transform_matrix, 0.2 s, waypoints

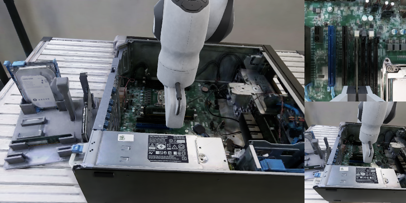R 338 183 60, 0 0 -100, -84 -54 0, 3. Camera 697 333 458, -62 -36 -70, -55 83 6
matrix: 0.536 -0.844 0.002 0.338 -0.844 -0.536 -0.003 0.183 0.003 0.000 -1.000 0.060; gripper: 0.003

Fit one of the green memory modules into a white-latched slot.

matrix: 0.537 -0.844 0.000 0.338 -0.844 -0.537 -0.002 0.185 0.002 0.001 -1.000 0.055; gripper: 0.000
